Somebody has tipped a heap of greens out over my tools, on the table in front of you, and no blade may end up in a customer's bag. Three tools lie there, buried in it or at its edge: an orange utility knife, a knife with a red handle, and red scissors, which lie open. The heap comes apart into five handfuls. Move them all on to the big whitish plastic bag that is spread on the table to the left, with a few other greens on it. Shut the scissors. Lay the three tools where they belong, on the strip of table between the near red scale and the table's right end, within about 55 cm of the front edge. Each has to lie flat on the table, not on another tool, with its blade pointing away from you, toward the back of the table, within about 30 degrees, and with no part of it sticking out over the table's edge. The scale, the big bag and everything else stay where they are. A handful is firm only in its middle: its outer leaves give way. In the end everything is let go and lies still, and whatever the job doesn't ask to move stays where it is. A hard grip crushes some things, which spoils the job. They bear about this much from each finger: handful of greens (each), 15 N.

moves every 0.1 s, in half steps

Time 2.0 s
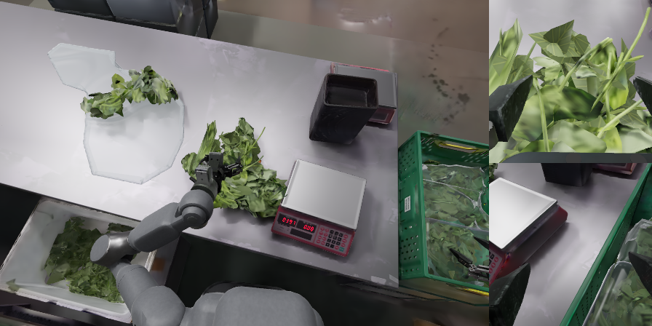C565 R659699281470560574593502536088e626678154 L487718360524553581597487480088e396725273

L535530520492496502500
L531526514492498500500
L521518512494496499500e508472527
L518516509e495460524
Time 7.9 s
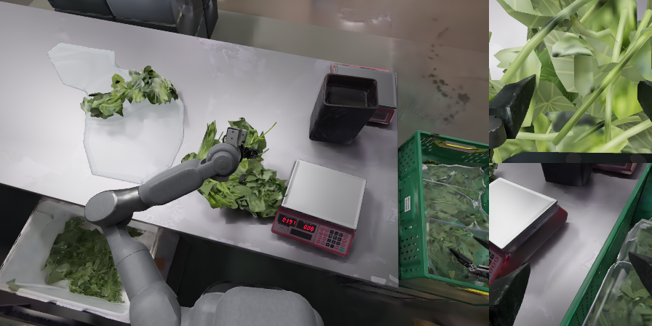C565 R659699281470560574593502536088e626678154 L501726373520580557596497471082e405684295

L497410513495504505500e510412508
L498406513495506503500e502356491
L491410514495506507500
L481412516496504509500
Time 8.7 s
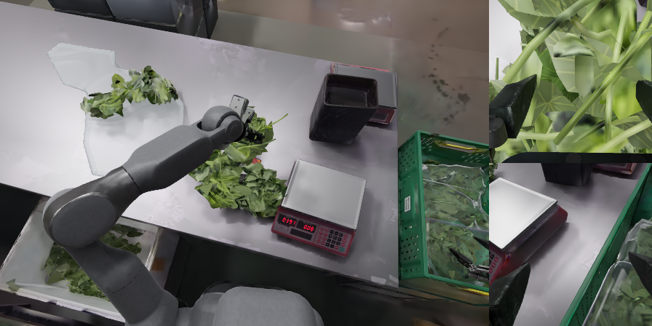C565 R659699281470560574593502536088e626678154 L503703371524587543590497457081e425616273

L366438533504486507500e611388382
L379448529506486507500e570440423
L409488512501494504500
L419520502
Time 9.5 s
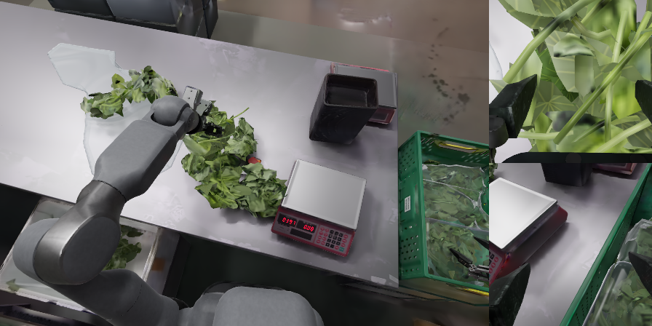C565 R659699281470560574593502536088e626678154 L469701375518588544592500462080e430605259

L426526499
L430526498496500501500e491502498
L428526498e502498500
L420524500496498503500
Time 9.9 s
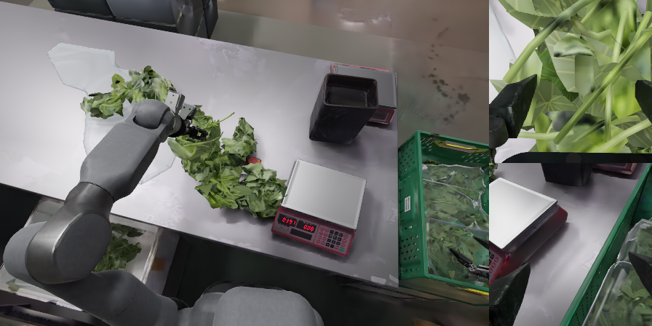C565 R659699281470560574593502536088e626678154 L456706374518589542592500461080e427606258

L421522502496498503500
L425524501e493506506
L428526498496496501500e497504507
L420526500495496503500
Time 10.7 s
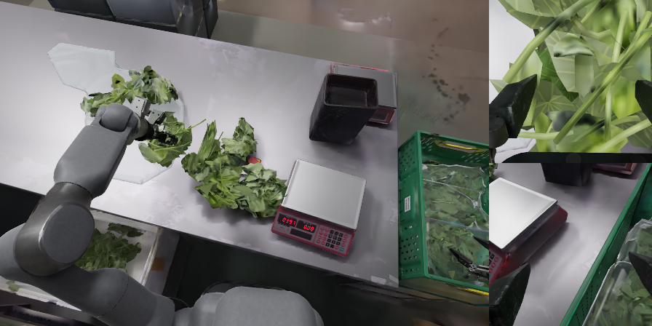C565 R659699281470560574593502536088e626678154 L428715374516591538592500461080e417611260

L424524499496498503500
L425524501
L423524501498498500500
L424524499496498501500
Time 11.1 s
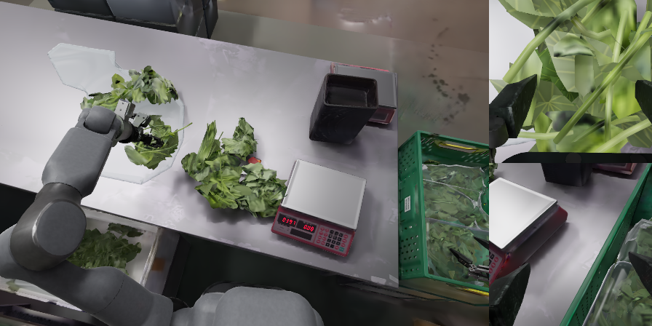C565 R659699281470560574593502536088e626678154 L414719373516592536592500460080e412615262

L425524501
L425524503496498503500e463532508
L422524499e458534506
L431522504
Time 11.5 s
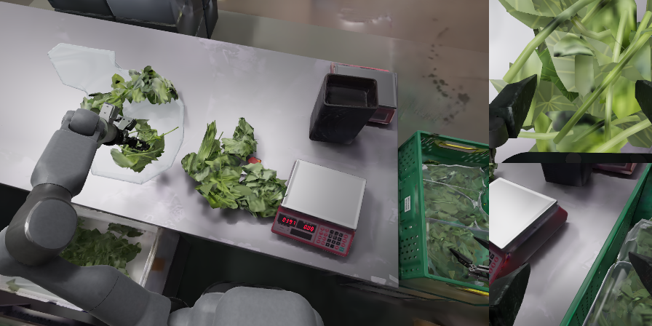C565 R659699281470560574593502536088e626678154 L400724373515593534592500460080e405621263

L434518505498500500500
L424524499
L420524500e463540508
L422526499496496503500e458544504
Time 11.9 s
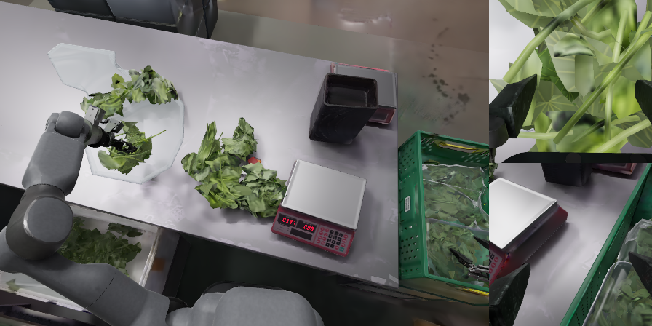C565 R659699281470560574593502536088e626678154 L385729372514594532592500460080e400627266

L435526503
L444524507498500500500
L444524503
L458518502e481530506
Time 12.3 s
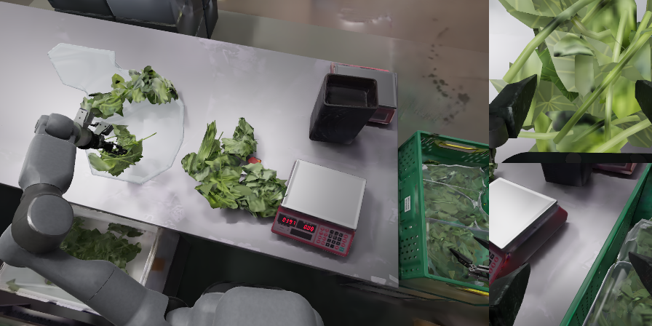C565 R659699281470560574593502536088e626678154 L375734372513595530592500460080e396634269

L474522501e478528500
L491524506
L493526506
L491522504
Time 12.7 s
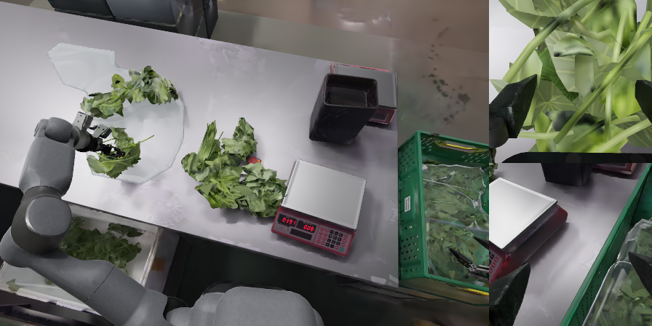C565 R659699281470560574593502536088e626678154 L372739372513595530592500460080e393638269

L495514503
L498510502
L499510504
L500514502
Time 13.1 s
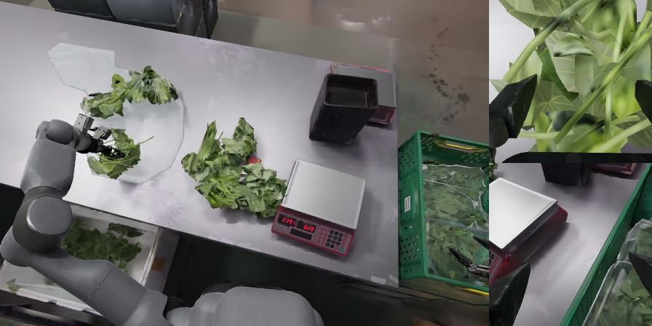C565 R659699281470560574593502536088e626678154 L371741372513594530592500460080e393639269

L500516502
L502514502e491512498
L502508502500500500514e491510498
L504502501500500500509
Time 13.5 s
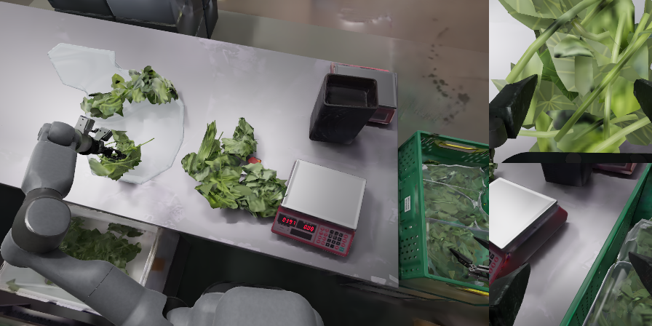C565 R659699281470560574593502536088e626678154 L371743373513594530592500460083e392641269

L503500504500500500507
hold
hold
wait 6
L501480496
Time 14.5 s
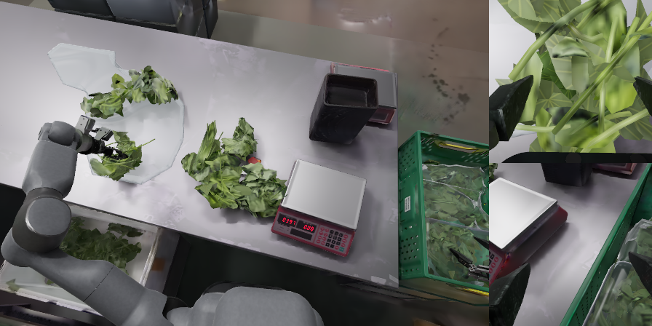C565 R659699281470560574593502536088e626678154 L371743373513594530592500461088e392640268

L502458491
L525438485506502499500
L549434478510504498500
L568458472509506496500
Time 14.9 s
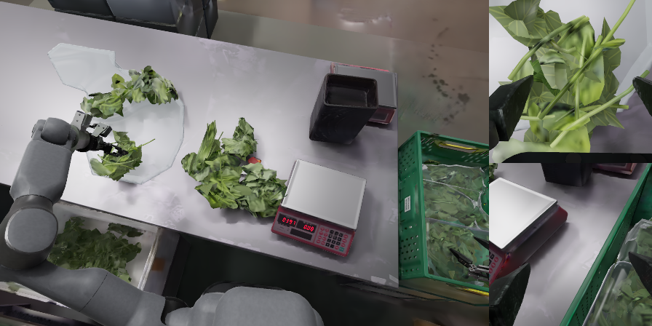C565 R659699281470560574593502536088e626678154 L378731371514593535591502459088e391634261

L571484469507506496500
L572500465505504495500
L546502476
L546504476502504498500
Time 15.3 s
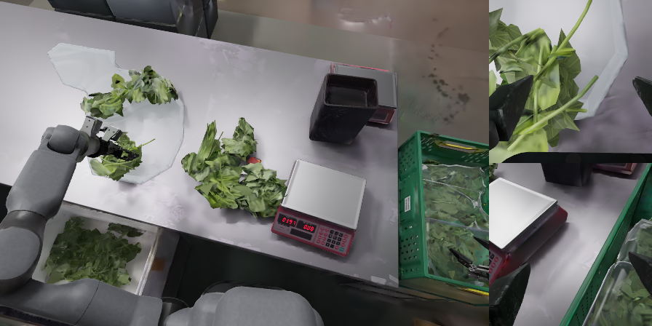C565 R659699281470560574593502536088e626678154 L389728367517591539590502457088e388631251

L556506474504504499500
L575506468505506497500
L548508476
L546508476503502495500
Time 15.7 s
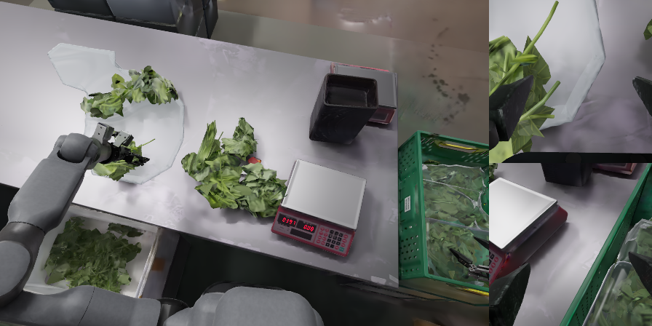C565 R659699281470560574593502536088e626678154 L400728364519589542589502455088e387631245

L556506476505502497500
L575506468505506497500e498490468
L548506476e507486482
L544506477504502497500
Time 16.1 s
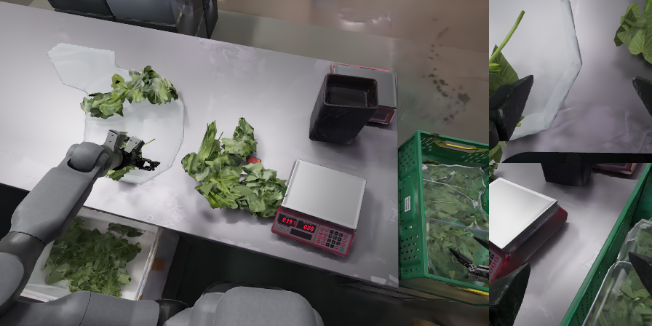C565 R659699281470560574593502536088e626678154 L411728360521587545588502453088e386630241

L554506477505502497500
L575506468507506496500
L549506478
L548506476504504497500e508488490
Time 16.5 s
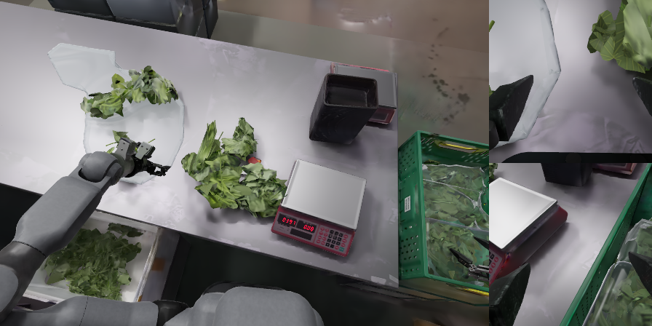C565 R659699281470560574593502536088e626678154 L422728356524584548587503451088e385630237

L557504478505502497500e508488488
L571506469505504497500
L549506478
L551502479504506497500
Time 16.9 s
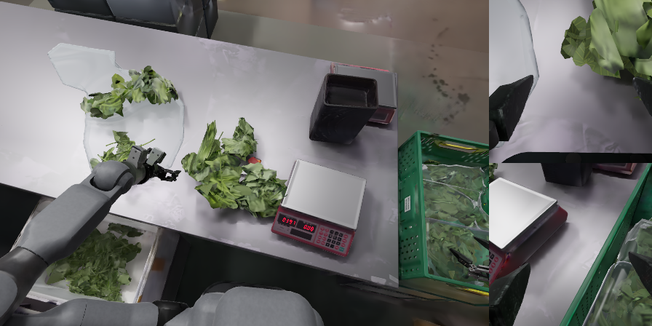C565 R659699281470560574593502536088e626678154 L432729353526582551587503450088e386628235

L561500479508504498500
L580500472507506496500
L555502479504506497500
L551500481505504497500
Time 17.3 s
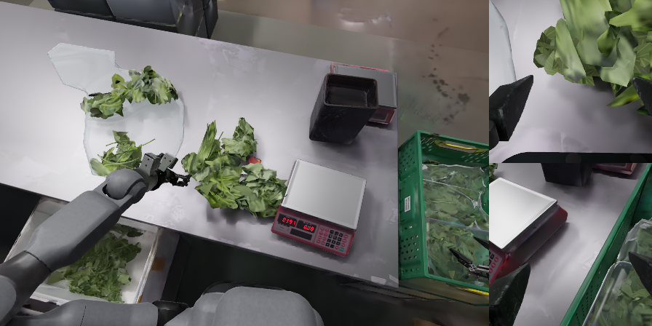C565 R659699281470560574593502536088e626678154 L443728349528580554586505448088e386628234

L559500480507502496500
L580502470507506496500
L551500479504506497500
L553504477504506497500
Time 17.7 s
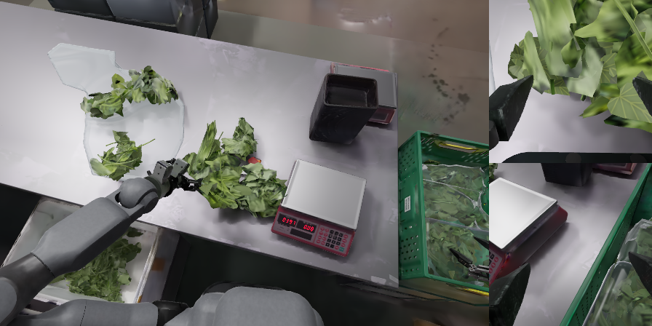C565 R659699281470560574593502536088e626678154 L454728346531576557584506447088e386629235

L561504479505502497500
L579506468505506497500e492516522
L551506478e489520515
L547508480504504497500
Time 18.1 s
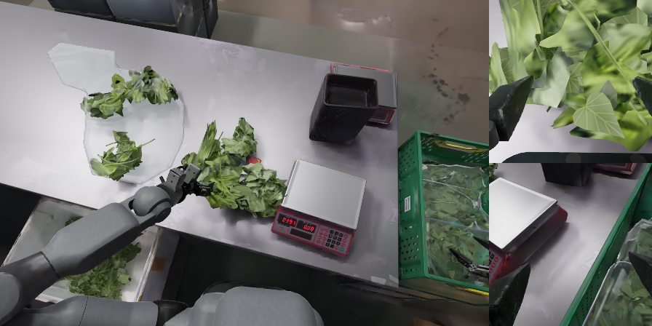C565 R659699281470560574593502536088e626678154 L465728342533574559584506445088e385631238

L545510483505502497500
L552512475504504497500
L541512480502504500500
L532508485504504499500
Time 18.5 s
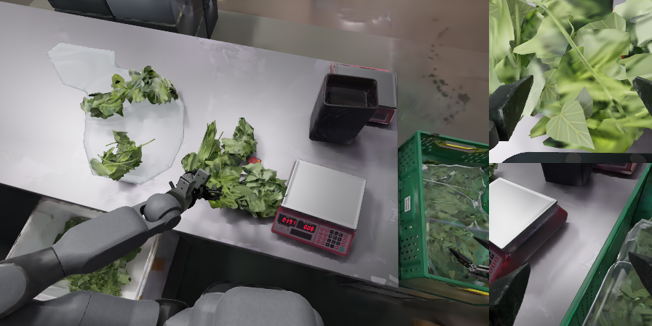C565 R659699281470560574593502536088e626678154 L473730340535571561583507444088e386631242

L524508489e497510517
L520510490
L520508490502502498500
L518508490
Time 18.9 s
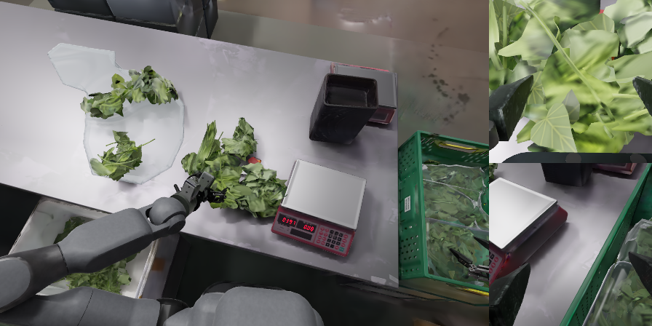C565 R659699281470560574593502536088e626678154 L477731338536570561582507444088e386631245

L515508493
L515506493502502500500
L513506493
L509504494
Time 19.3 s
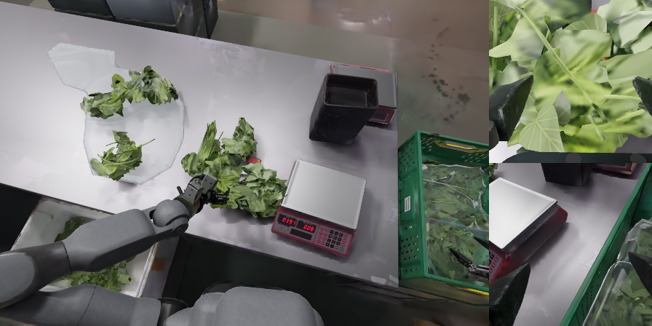C565 R659699281470560574593502536088e626678154 L479733337537570562582507443088e387631248

L504502497
hold
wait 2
L504518501502500500500
L507534507504500499500
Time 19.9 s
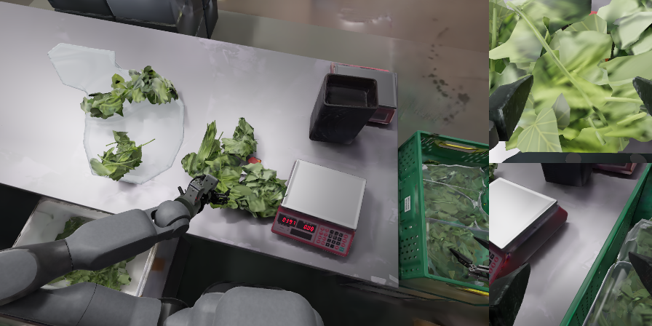C565 R659699281470560574593502536088e626678154 L480734338537568563582508443088e387632250

L509548504502500502500
L509544506
L507528503
L502520508e500516522
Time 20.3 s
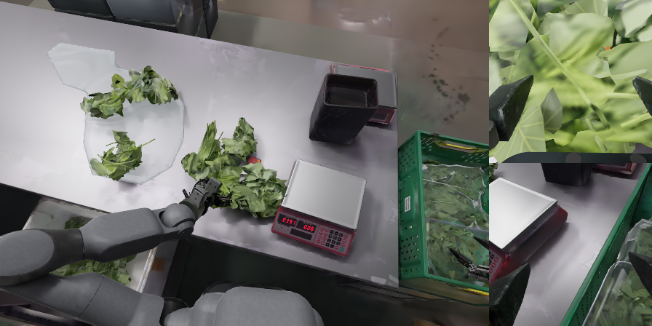C565 R659699281470560574593502536088e626678154 L481742339536569563582509443088e390633258

L502520510e498518523
L502516508
L502512508
L500512508
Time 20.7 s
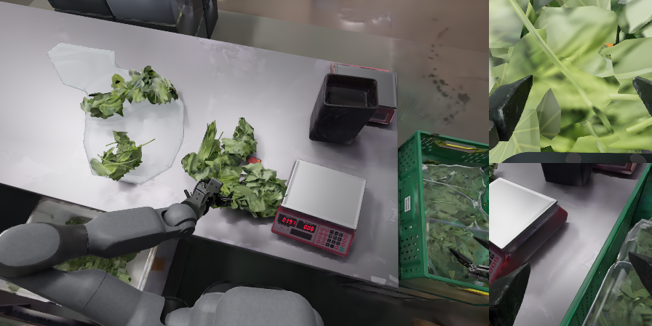C565 R659699281470560574593502536088e626678154 L482745340536568563582509443088e390635261

L500514508
L499510506
L499504506502500500495
L499500504502500500495
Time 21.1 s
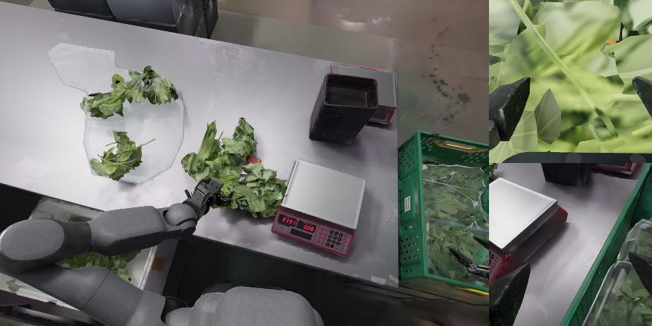C565 R659699281470560574593502536088e626678154 L482747341537568563582509443086e391636263

L498500502502500500491
L498500502500498500491
L498502500500498500491
L500502498500500500491
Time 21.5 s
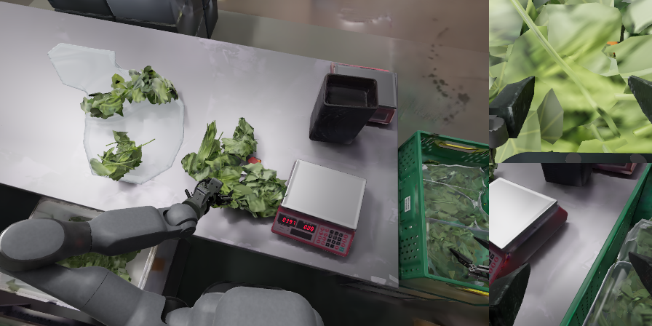C565 R659699281470560574593502536088e626678154 L482746341536568564582509444080e391636263

L498502498500500500495
L498502498500500500495
L497496496500500500495
L497488495500500500506
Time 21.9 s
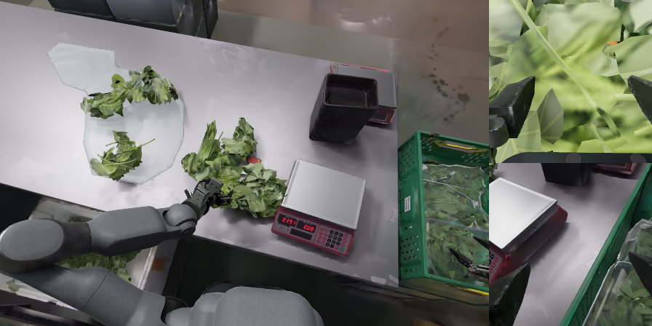C565 R659699281470560574593502536088e626678154 L481746341536568564582510443080e391636263

L497488496
L502490502
L502498500500500500506
L502500498500500500506
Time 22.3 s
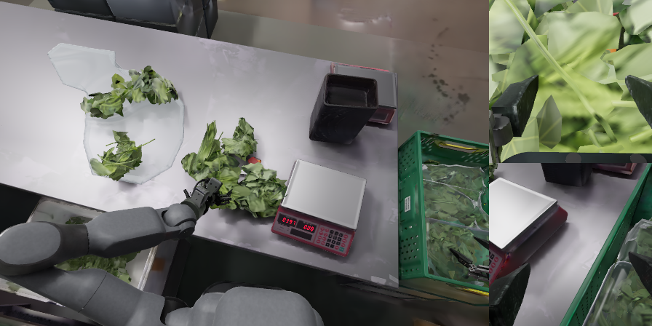C565 R659699281470560574593502536088e626678154 L481745341536568564582510444076e390636261

hold
L504500497500500500506
hold
L504500497500502500506
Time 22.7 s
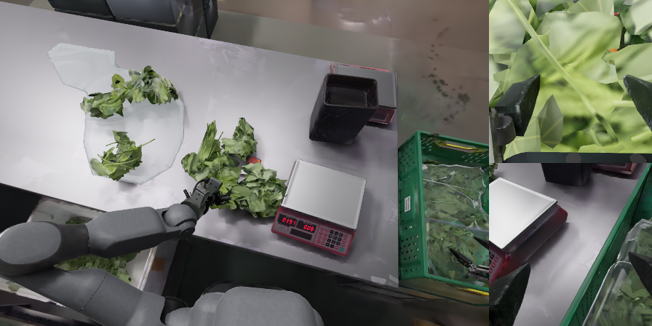C565 R659699281470560574593502536088e626678154 L481745341536567565582510444074e390636262

hold
hold
hold
hold
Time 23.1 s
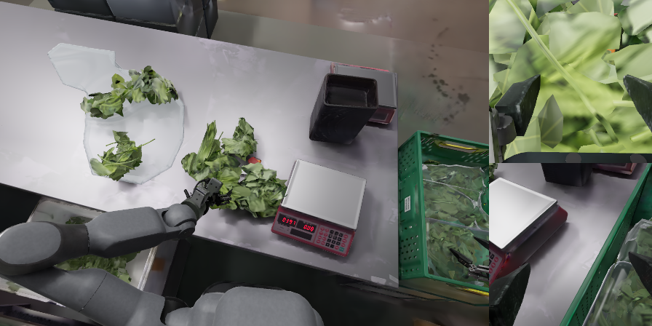C565 R659699281470560574593502536088e626678154 L481745341536567564582510443073e390636261

L500500500498500500515
L498500500498500500515
L498498502500500500512
L497496507
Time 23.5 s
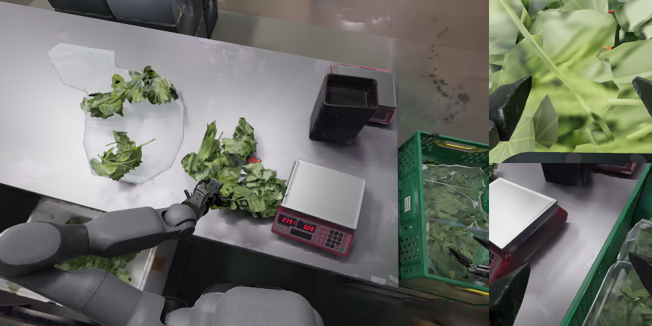C565 R659699281470560574593502536088e626678154 L482745340537568563582509443088e390636261

L497498507
L499498504
hold
L493480497
L490460490
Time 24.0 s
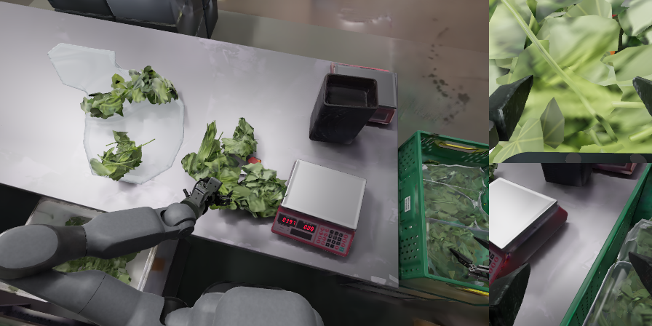C565 R659699281470560574593502536088e626678154 L481742340536568564582510443088e389635258

L484438499498506498500
L478424515495514497500
L461434549497512496500e463520438
L452458563500510498500e474526471
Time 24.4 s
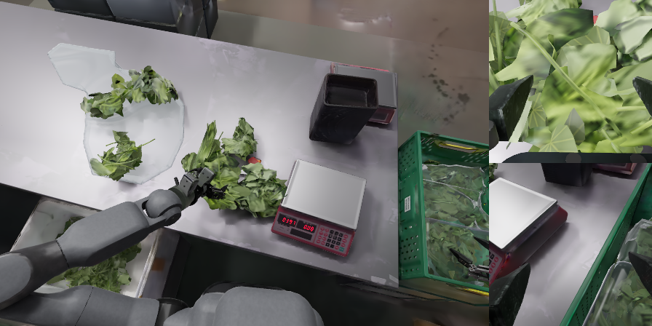C565 R659699281470560574593502536088e626678154 L477731343543569558576507435088e383636246

L449476561498510498500
L449490561496510499500
L448504566496508499500
L448516564496508501500
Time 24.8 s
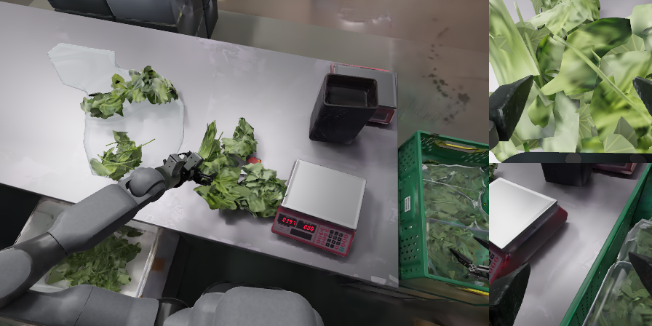C565 R659699281470560574593502536088e626678154 L468730355549571552570504429088e382638248

L455518558496508501500e503516534
L461516551498508498500e502518532
L469516539498506498500
L474516532498504500500
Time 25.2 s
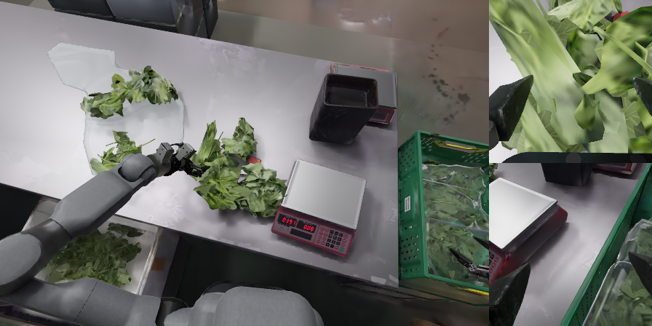C565 R659699281470560574593502536088e626678154 L461733363552571547566502425088e383640253

L484510524
L487508519500504500500
L493508514
L491508514498504500500
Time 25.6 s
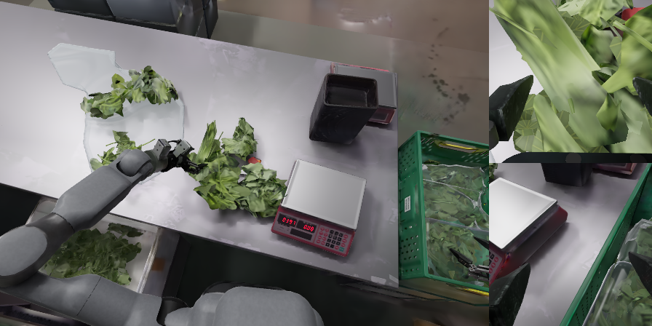C565 R659699281470560574593502536088e626678154 L459736366553572545564501423088e384641257

L494508509
L492506512e500510510
L494508509500502500500
L495506507
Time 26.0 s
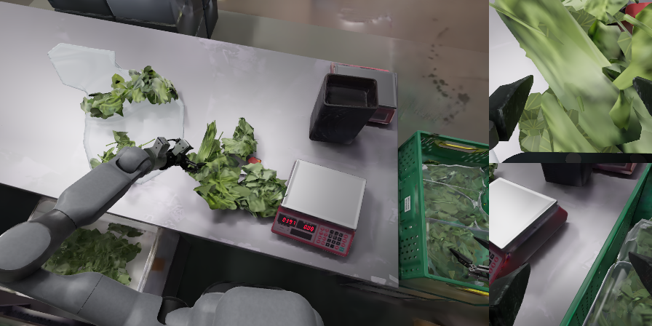C565 R659699281470560574593502536088e626678154 L457737368553572544563501422088e385642259

L497502505
hold
L502496502
L504498501
hold
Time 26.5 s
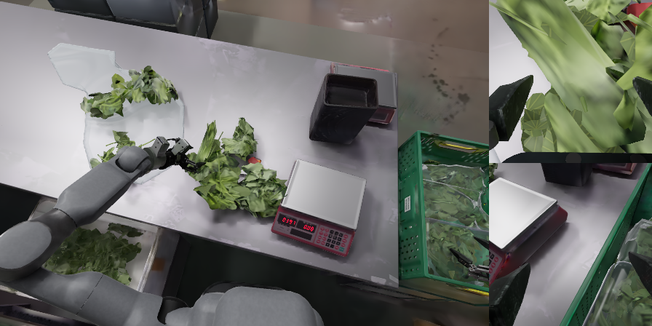C565 R659699281470560574593502536088e626678154 L457737368553572544563501422088e385642259

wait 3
L516510497503504495500
L529520494507506493500
L521522492503504495500
L515524493
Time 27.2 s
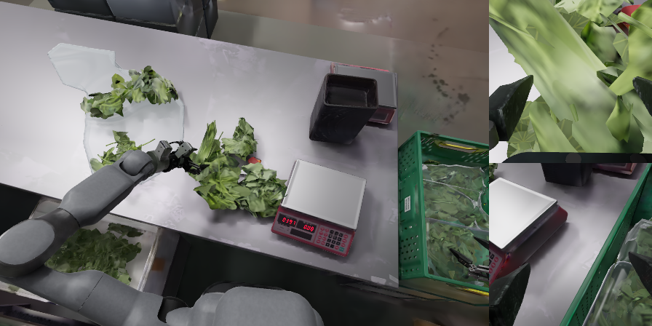C565 R659699281470560574593502536088e626678154 L461740368557569545561502421088e384644261

L513522502502502498500
L508520498
L502518500
L501516504
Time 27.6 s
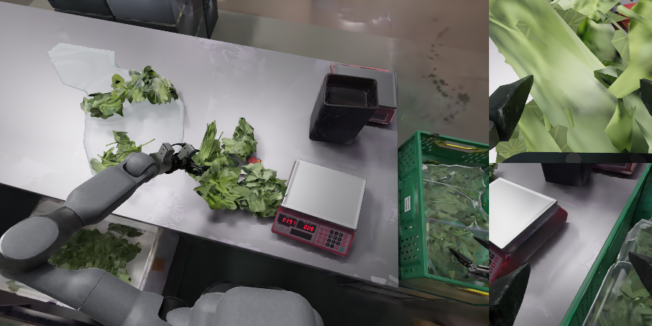C565 R659699281470560574593502536088e626678154 L463744368558568545560501420088e385645262

L500518502
L500514502e497512505
L500508502500498502495e496510501
L498504502500498500495
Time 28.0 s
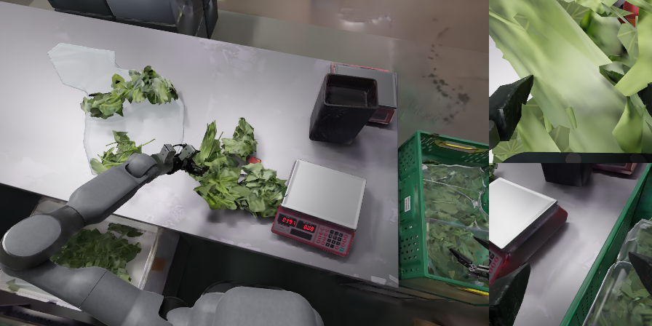C565 R659699281470560574593502536088e626678154 L463746369557568545560502420086e385647264

L502500498500500500491
L500502498500500500491
L498502498500500500491
L498502498500500500495
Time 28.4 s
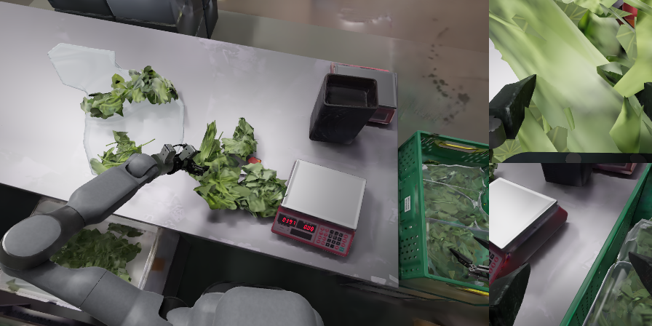C565 R659699281470560574593502536088e626678154 L463746369557568545560502420082e385647264

L498502498500500500495
L498494502500500500495
L497488505500500500506
L497488505
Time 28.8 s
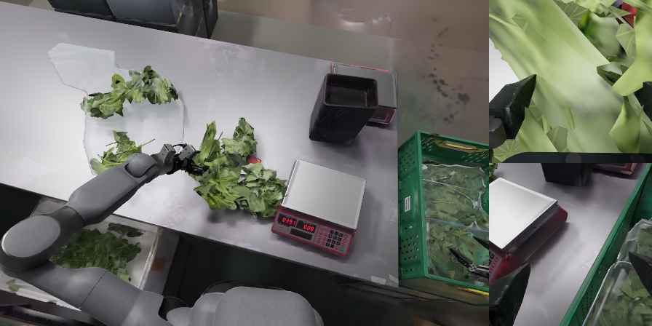C565 R659699281470560574593502536088e626678154 L462745369557569545560502420082e384647263

L499490504
L498494502
L500496502
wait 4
L495488507495500505504
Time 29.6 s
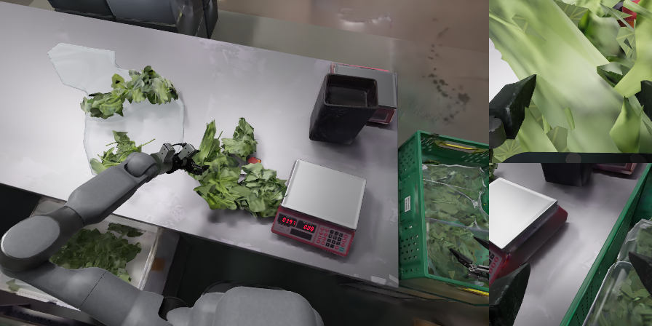C565 R659699281470560574593502536088e626678154 L462745369557569544560501420082e385646263

L492476512490500510500
L491464516492498510500
L493458516493496507500
L474450513497488505500
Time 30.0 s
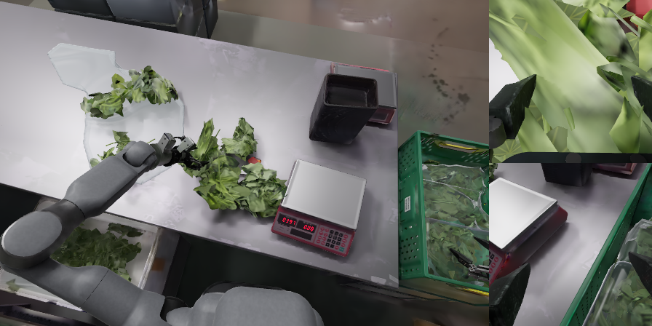C565 R659699281470560574593502536088e626678154 L459739370552575541562499422082e388641264

L457438517500482502500
L442446516502482500500e471508457
L435464511500486500500e472514465
L436468515502488500500
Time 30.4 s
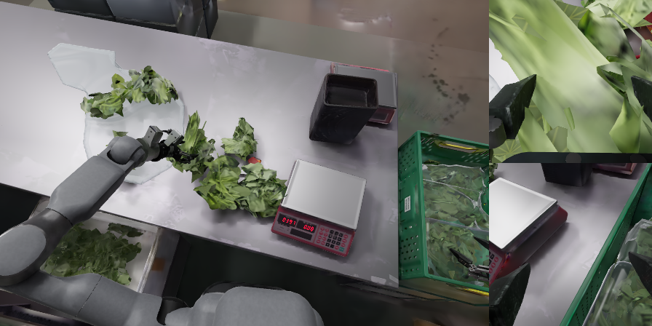C565 R659699281470560574593502536088e626678154 L448730373547575546571500429082e384642257

L436466517502490500500
L429474514500488500500
L430476516500486502500
L430474516500486502500
